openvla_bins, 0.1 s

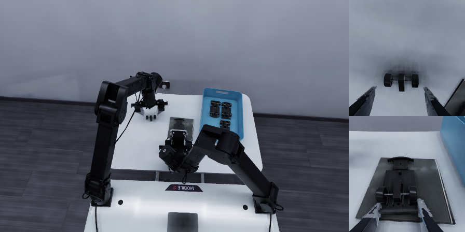R 20 105 1029, 4 -55 83, 100 5 -2, 49. L -120 -12 1069, -4 55 83, 100 -5 8, 61. Camera 938, 1 -54 -84

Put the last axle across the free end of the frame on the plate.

128 128 128 128 128 128 113 128 131 132 128 128 128 173
